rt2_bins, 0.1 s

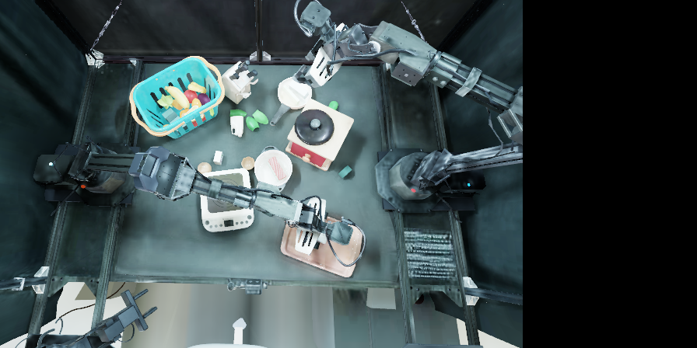R 218 -112 267, 33 54 -78, -85 52 0, 62. L -166 -188 19, -16 -45 -88, 95 -32 0, 53. Camera -234 -28 876, 27 2 -96, 2 -100 -1

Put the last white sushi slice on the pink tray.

0 128 128 128 128 128 128 2 128 128 128 128 128 128 36
